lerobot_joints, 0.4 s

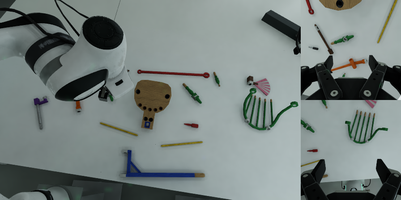R joints 0 -3 -2 -92 -1 89 4, 539 -419 391, -3 -1 -100, -8 -100 2, 87. L joints -23 -17 -14 -132 19 119 48, 439 206 234, 22 25 -94, -97 2 -23, 76. Camera 140 8 756, 45 5 -89, 14 -99 1
{"right_j1.pos": -0.1, "right_j2.pos": -3.1, "right_j3.pos": -2.1, "right_j4.pos": -91.8, "right_j5.pos": -1.3, "right_j6.pos": 88.7, "right_j7.pos": 3.8, "right_grip.pos": 100, "left_j1.pos": -22.8, "left_j2.pos": -17.2, "left_j3.pos": -13.6, "left_j4.pos": -131.9, "left_j5.pos": 18.7, "left_j6.pos": 118.9, "left_j7.pos": 48.2, "left_grip.pos": 87}

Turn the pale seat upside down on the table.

{"right_j1.pos": -0.1, "right_j2.pos": -3.1, "right_j3.pos": -2.1, "right_j4.pos": -91.8, "right_j5.pos": -1.3, "right_j6.pos": 88.7, "right_j7.pos": 3.8, "right_grip.pos": 100, "left_j1.pos": -27.1, "left_j2.pos": -19.1, "left_j3.pos": -15.5, "left_j4.pos": -140.6, "left_j5.pos": 24.9, "left_j6.pos": 128.8, "left_j7.pos": 59.9, "left_grip.pos": 86}
